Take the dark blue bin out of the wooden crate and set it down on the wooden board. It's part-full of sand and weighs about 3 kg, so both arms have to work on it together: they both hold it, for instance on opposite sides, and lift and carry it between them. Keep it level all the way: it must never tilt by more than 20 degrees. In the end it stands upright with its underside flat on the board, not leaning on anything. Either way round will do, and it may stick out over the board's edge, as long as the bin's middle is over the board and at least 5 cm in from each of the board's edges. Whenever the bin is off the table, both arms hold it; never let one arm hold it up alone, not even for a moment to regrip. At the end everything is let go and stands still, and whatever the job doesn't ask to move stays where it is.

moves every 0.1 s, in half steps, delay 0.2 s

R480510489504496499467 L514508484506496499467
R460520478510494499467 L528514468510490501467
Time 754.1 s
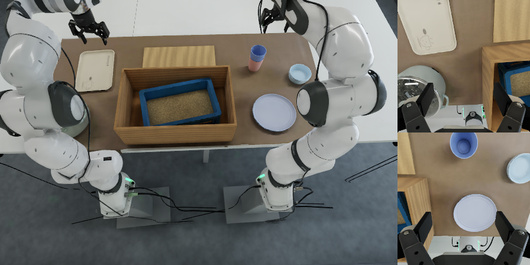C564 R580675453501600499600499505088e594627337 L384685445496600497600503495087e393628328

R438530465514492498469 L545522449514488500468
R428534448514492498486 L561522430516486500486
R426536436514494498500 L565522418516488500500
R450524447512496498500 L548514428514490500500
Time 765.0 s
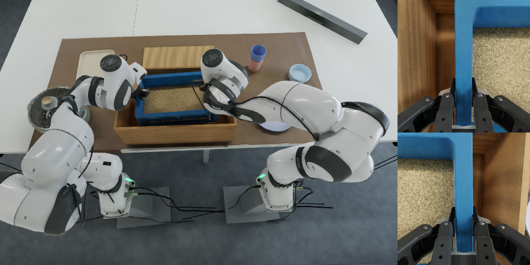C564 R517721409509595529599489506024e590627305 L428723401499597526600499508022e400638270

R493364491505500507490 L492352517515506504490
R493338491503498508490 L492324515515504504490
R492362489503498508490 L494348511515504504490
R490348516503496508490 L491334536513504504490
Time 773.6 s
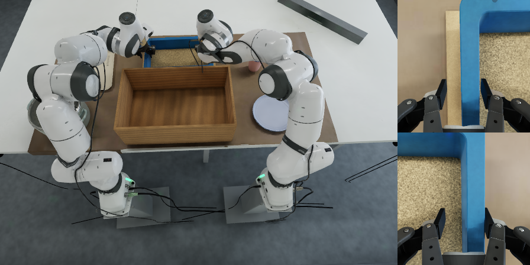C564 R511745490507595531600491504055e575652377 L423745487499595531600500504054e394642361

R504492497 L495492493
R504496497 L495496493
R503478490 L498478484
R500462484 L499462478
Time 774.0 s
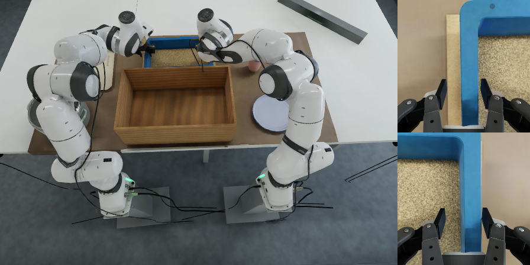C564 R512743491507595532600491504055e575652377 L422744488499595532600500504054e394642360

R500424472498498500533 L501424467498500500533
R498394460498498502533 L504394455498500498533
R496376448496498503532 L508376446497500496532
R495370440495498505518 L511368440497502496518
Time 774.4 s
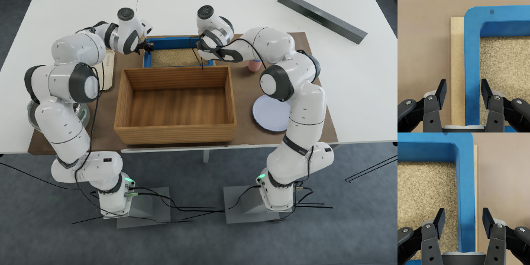C564 R513737490509594533599489503063e576649374 L421737487497595532600502505062e394639357

R497412450495498505500 L509412450497504496505
R497458464493496505500 L509458464497506494500
R495500477493496505500 L507498479495506495500
R493522483491496507500 L508518487495506493500
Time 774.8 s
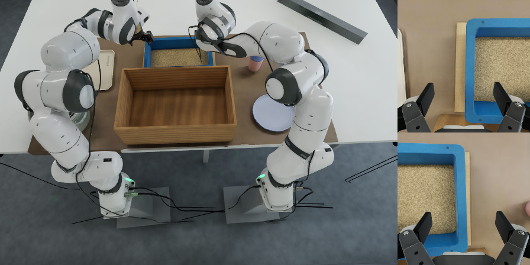C564 R513717485510593534599488502088e577643367 L422718481495594533600503507087e396634347

R492526487491496507500 L509520493495506493500
R490520489493496507500 L509516495495508493500
R491514495495498507500 L508510499497506494500
R490508497497498507500 L507506503
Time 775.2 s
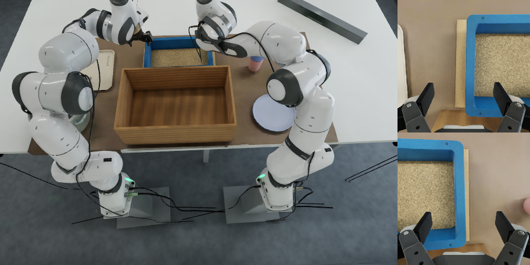C564 R514717483510594533599488503088e578641365 L422718479496595532600502506087e396633344

R492504499 L507504505
R494502501 L507502505
R496500503 L505502505
L503502506
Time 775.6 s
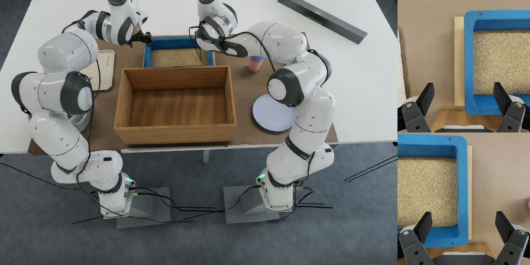C564 R513718482507595531600491504088e578641366 L422718478498595531600501504087e396633344

L501502506
L501502506
L501500506
L501500506
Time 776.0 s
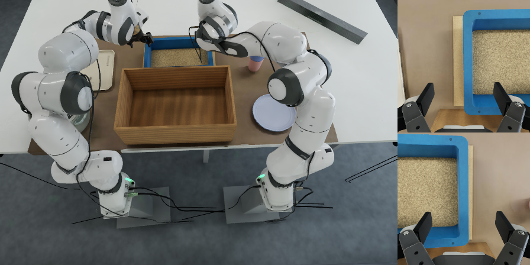C564 R513718482507595531600491504088e578641366 L422719478498595530600500504087e396633344

L501498504
L501498504
hold
hold
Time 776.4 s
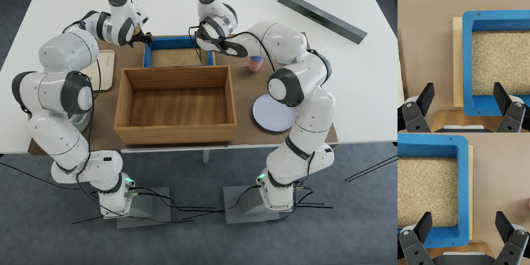C564 R512718482507595531600491504088e578642366 L423719479499595531600500504087e396633345

hold
hold
hold
hold
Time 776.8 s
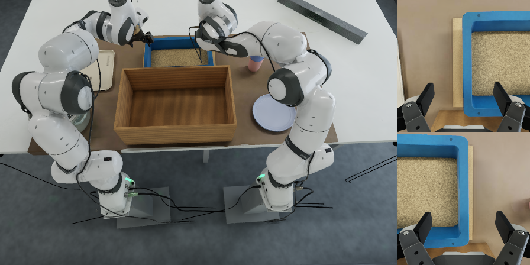C564 R512718482507595531600491504088e578642366 L423719479499595531600500504087e396633345

hold
hold
hold
hold
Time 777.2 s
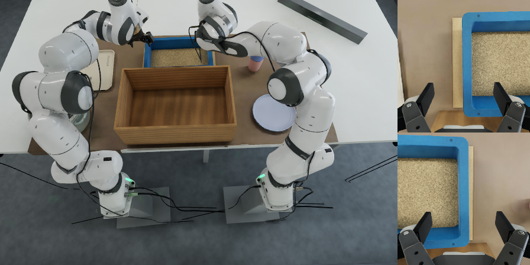C564 R512718483507595531600492504088e578642366 L423719479499595531600500504087e396633345

hold
hold
hold
hold
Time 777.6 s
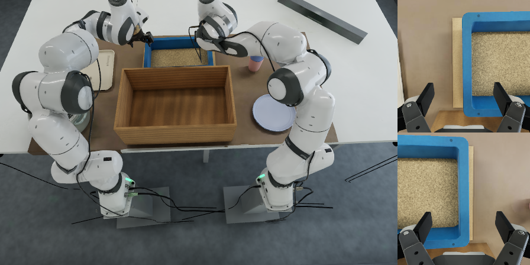C564 R512718483507595531600492504088e578642366 L423719479499595531600500504087e396633345

done
